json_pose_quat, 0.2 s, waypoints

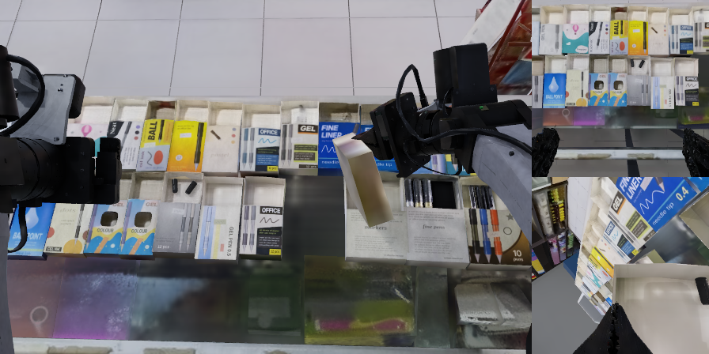R 410 -69 171, 35 65 -67, -68 -32 -66, 1. L 271 273 327, 49 1 -87, -1 -100 -2, 94. Camera -16 19 846, 47 6 -88, 3 -100 -5
{"right": {"position": [0.410, -0.069, 0.171], "rotation": [0.405, -0.812, 0.420, -0.008], "gripper": 0.001}, "left": {"position": [0.271, 0.273, 0.327], "rotation": [0.009, -0.967, 0.010, -0.254], "gripper": 0.094}}

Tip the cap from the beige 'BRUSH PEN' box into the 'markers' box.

{"right": {"position": [0.420, -0.078, 0.150], "rotation": [0.472, -0.751, 0.454, 0.088], "gripper": 0.000}}
